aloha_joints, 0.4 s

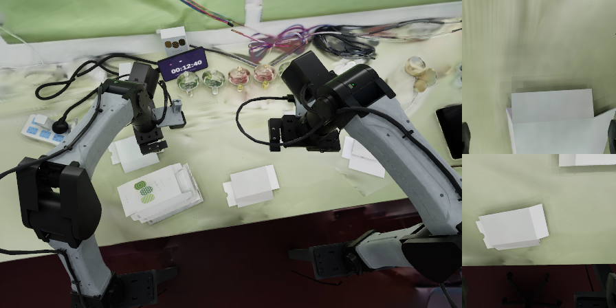R joints 26 93 94 -85 -7 31, 261 -164 207, 3 14 -99, -9 -98 -15, 98. L joints -19 122 97 -61 -3 59, 402 180 53, 8 3 -100, -98 -20 -8, 97. Camera 62 3 809, 31 -4 -95, -14 -99 0
[-0.339, 2.126, 1.685, -1.064, -0.055, 1.033, 0.99, 0.447, 1.616, 1.632, -1.492, -0.115, 0.546, 0.99]

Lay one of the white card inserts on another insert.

[-0.339, 2.126, 1.685, -1.064, -0.055, 1.033, 1.00, 0.379, 1.601, 1.622, -1.520, -0.060, 0.651, 1.00]
